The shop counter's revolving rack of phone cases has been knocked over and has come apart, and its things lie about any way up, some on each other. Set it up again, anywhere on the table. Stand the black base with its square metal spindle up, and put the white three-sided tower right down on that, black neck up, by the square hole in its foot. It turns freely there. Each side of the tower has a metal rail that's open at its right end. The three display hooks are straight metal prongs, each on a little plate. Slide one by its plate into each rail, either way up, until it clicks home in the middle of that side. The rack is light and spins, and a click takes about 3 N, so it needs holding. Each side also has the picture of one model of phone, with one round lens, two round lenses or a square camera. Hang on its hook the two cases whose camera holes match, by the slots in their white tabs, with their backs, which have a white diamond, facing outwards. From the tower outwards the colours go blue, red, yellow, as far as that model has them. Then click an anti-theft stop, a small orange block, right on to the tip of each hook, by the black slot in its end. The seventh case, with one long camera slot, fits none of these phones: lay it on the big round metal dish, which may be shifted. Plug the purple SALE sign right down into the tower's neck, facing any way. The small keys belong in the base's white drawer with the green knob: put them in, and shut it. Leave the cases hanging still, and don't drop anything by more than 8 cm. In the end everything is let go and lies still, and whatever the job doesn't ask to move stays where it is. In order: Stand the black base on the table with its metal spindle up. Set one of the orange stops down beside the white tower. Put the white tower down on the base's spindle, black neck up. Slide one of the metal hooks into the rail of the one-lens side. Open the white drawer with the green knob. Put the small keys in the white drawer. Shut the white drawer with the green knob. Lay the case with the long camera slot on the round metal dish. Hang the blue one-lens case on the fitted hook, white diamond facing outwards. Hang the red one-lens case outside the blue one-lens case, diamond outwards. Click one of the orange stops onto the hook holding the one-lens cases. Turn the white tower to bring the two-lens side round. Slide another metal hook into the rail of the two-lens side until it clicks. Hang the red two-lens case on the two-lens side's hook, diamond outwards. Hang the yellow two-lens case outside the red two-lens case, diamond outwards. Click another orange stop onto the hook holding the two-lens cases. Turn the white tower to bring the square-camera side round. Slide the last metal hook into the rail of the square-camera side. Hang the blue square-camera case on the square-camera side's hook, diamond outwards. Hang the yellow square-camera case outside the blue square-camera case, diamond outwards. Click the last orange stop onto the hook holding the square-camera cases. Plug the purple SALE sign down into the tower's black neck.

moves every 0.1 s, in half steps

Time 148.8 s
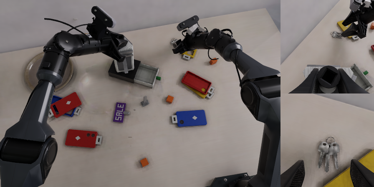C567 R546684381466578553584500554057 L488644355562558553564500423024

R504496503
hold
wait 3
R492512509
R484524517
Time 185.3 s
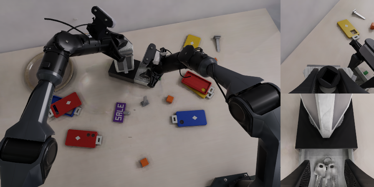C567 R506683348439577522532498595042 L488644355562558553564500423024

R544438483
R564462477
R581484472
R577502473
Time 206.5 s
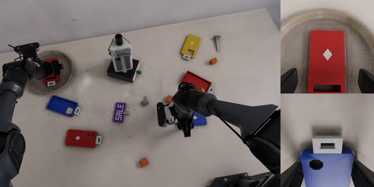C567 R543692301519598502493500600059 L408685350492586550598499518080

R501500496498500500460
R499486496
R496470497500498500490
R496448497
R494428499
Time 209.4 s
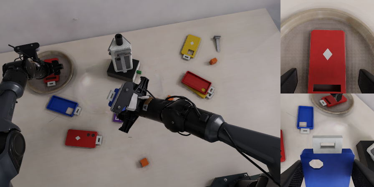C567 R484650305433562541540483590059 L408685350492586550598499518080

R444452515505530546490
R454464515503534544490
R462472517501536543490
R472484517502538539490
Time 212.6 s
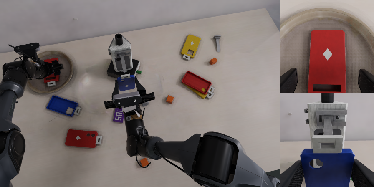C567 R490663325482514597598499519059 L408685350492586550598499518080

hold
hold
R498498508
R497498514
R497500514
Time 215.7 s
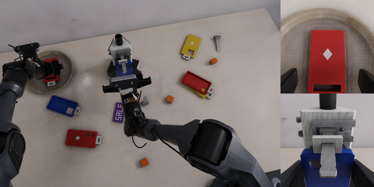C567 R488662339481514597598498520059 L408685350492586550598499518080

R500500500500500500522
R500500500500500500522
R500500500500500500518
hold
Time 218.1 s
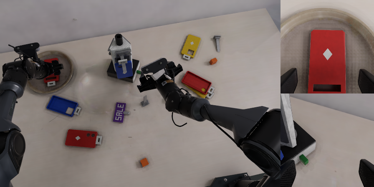C567 R516670342473557578588481544080 L408685350492586550598499518080

R557518510479480483500
R562518505477478485500
R567516502477474485500
R559510500480476488500
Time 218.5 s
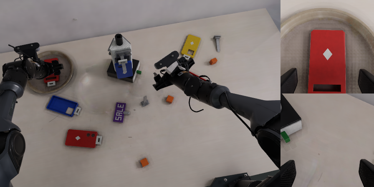C567 R528674344471570565580480557080 L408685350492586550598499518080

R562508497480476490500
R567508493477474491500
R561506492479476494500
R564506487478474496500
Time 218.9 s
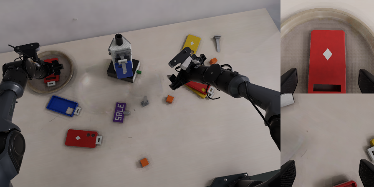C567 R539677344467579551570485569080 L408685350492586550598499518080

R561506480480474496500
R560506478480474498500
R538502485488482500500
R530500486489486502500
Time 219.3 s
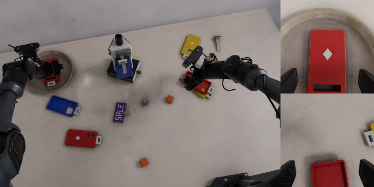C567 R549678343463584540562490578080 L408685350492586550598499518080

R526502485489486502500
R528502483487488501500
R522504482487488501500
R517506485489490502500
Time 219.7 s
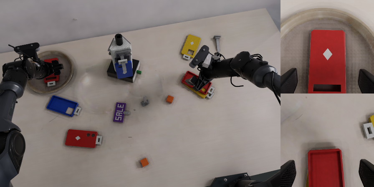C567 R554678341461586534557493582080 L408685350492586550598499518080

R513506486491492502500
R513506488491494502500
R511506488491494502500
R510506490491494502500
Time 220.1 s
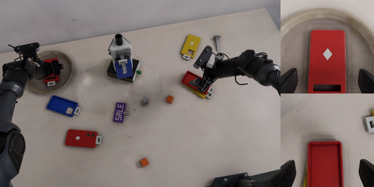C567 R557679340460587529553497585080 L408685350492586550598499518080

R508504489493494503500
R504502493495496503500
R499502494
R495502495
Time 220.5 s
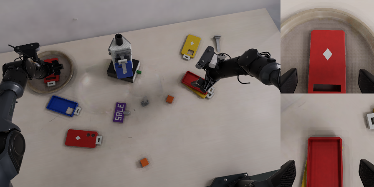C567 R559679340459587527551498586080 L408685350492586550598499518080

R495500497
R495502497
R495502497
R495500497
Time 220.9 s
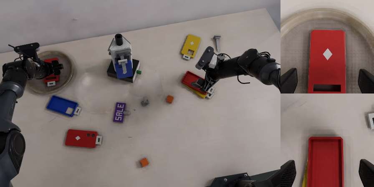C567 R558680339459587526551499586080 L408685350492586550598499518080

R496498497
hold
hold
hold
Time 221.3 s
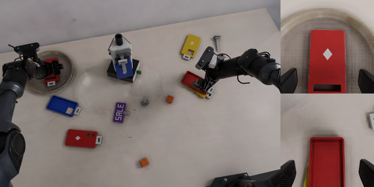C567 R558679339458587525551499586080 L408685350492586550598499518080

hold
hold
R491512504
R482526508
R477534512
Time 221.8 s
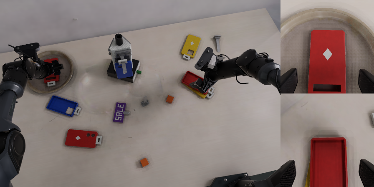C567 R557682339457587524552502586080 L408685350492586550598499518080

R479534514
R487522514
R489518514
R489516514
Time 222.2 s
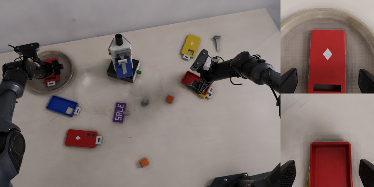C567 R555686340457587524552502586080 L408685350492586550598499518080

R489518514
R491512512
R494512511
R492512511
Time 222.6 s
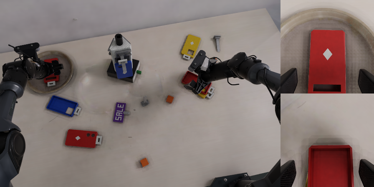C567 R554688340457587524552502586080 L408685350492586550598499518080

R491516512
R491516512
R494510511
R496504507
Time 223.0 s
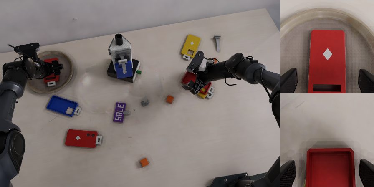C567 R553690341457587524552502586080 L408685350492586550598499518080

R496502507
R496502507
R499502506
R499500506
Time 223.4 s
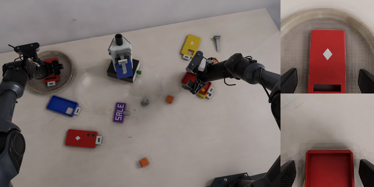C567 R552690342458587525552501586080 L408685350492586550598499518080

hold
hold
hold
hold
hold
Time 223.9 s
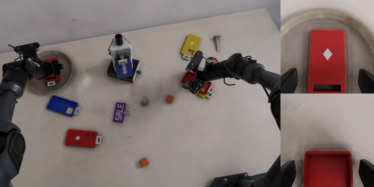C567 R552690342458587525552500586080 L408685350492586550598499518080

R500500498500500500460
R500500498500500500460
R500500498500500500460
R500500498500500500460
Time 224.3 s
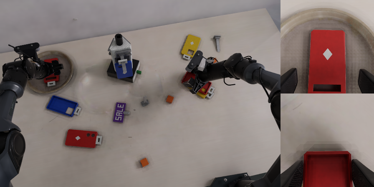C567 R552690342458587525552500586059 L408685350492586550598499518080

R500500498500500500460
R500500498500500500460
R498488500 L503484495503504505500
R498474500 L508468491508506510500
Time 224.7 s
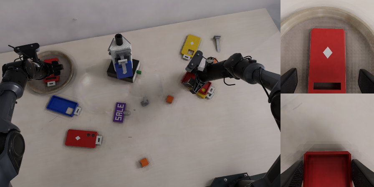C567 R552690342458587525552500586059 L408684349492586550598500517080

R498452498 L515444487515510515500
R500432502 L521426486523514519500
R491416494497502504490 L533412478528520522500
R484410487495506505490 L539404471532524525500
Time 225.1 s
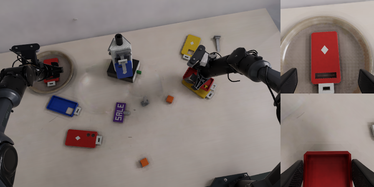C567 R552681342458587526553500585059 L412673344488580559599508510080

R466416468486516509490 L546404465534528525500
R452424455479526512490 L553404462536530526500
R447438452477530514490 L555416460534528523500
R449450453475530513490 L555426462531528519500
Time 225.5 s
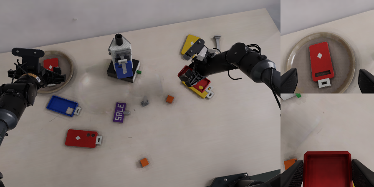C567 R544669337456587524564511576059 L420658337488567574598521496080

R460464459479524512490 L545444469526522514500
R461470459479524512490 L546448467524522511500
R460472459477526512490 L551450462525524509500
R463474462480524510490 L550454465523522509500
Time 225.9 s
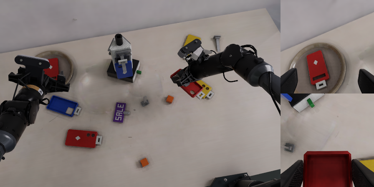C567 R537665331454586521573524564059 L427649330494556582595529487080

R461474461480524510490 L554456464525526509500
R461472461480524510490 L558456459525526507500
R465474464480522510490 L555460460522524504500
R465474462478524510490 L560462457522526503500
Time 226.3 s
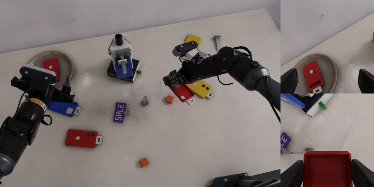C567 R530662326451585518579535550059 L435643323503546589591536478080

R463474462478524510490 L563462454524526503500
R465474464480524510490 L560466455522526503500
R464472466480524510490 L561468453522526503500
R462470466480524510490 L562468448522528503500
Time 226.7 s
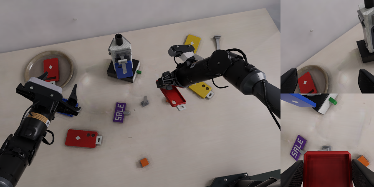C567 R523659321449585515583544534059 L444638315515537592586541470080

R464472466480522510490 L562472448522528503500
R464470468480522510490 L562472446522528503500
R463468470480524510490 L563474444520530502500
R463466470481524510490 L561476443520528502500
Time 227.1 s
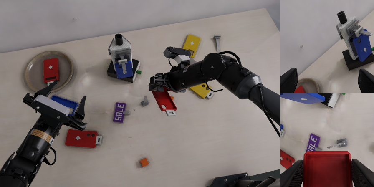C567 R517656315446584512584552516059 L454634305528527592580546462080

R461464470480524510490 L562478439520530500500
R461462470480524510490 L562478437519530498500
R463464472480522510490 L560480439519530498500
R463464470480522508490 L560480435517530495500
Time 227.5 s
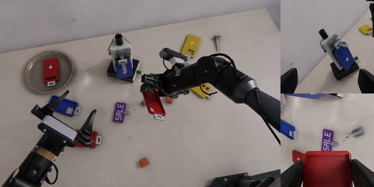C567 R510652310444582510582557498059 L463631295543518589573551454080

R461464470480522508490 L559482431517530495500
R461462470480522508490 L557484430517530495500
R463462470480522508490 L556484428515530495500
R463460470478522510490 L554486425515530495500
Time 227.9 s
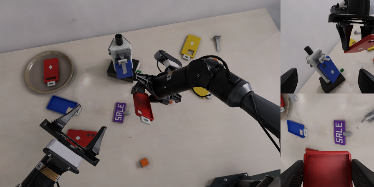C567 R503648305441581507578559481059 L472629283556510582566554448080

R463462470480522508490 L552486427515530495500
R460458467478524510490 L534490452509520494500
R460458467476522509490 L519492475505512495500
R465460472478520508490 L508496491503506496500
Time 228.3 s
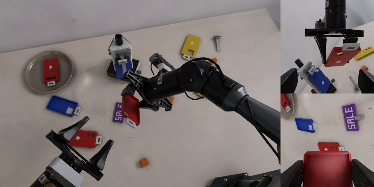C567 R495643300438578505572559463059 L477627276565505576561556444080

R470464475482518507490 L505498497
R478472479485514505490 L502498498
R483478484487512503490
R486480487491508502490
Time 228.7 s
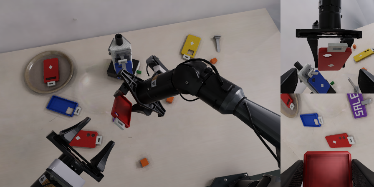C567 R491639297436576504566558452059 L478626275566503575561556444080

R488482489492508500490
R490486490492506500490
R492488490492506500490
R492490490494506501490
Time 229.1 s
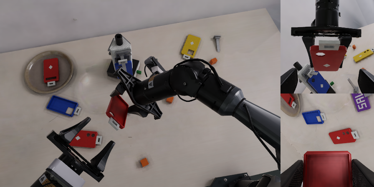C567 R489637296435576503563557447059 L478627275566503575561556444080

R493492492494504499490
R496494497
hold
hold
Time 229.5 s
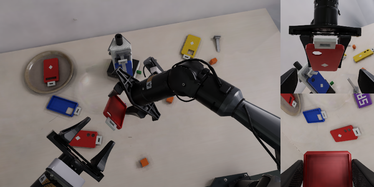C567 R488636295434575503562556445059 L478627276566504575561556444080

hold
hold
hold
hold
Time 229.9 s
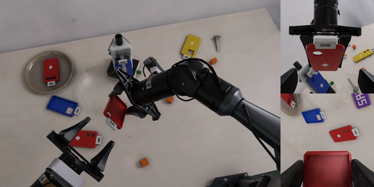C567 R488636295435576503563555445059 L478627276566504575561556444080

hold
hold
L510496512
L517492526500498500500
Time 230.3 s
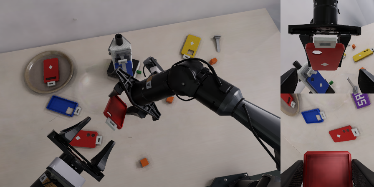C567 R488636295435576503563555445059 L478627276566504575561555443080

L522490533
L519490535
L514492523
L512494521
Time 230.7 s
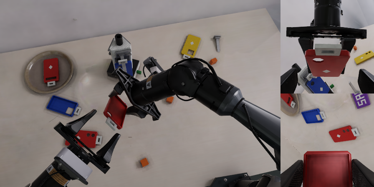C567 R488636295435576503563555445059 L481626280566504575562555443080

L512494519
L514496519
L509496514
L509496514
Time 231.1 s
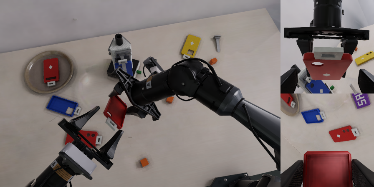C567 R488636295435576503563555445059 L483627283566504575562555443080

L511494515
L513494517
L511494517
L508496512
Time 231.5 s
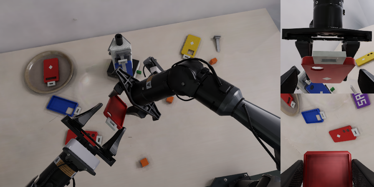C567 R488636295435576503563555445059 L485627285566504575562555443080

L505496507
L503496505
L503494505
L504494503
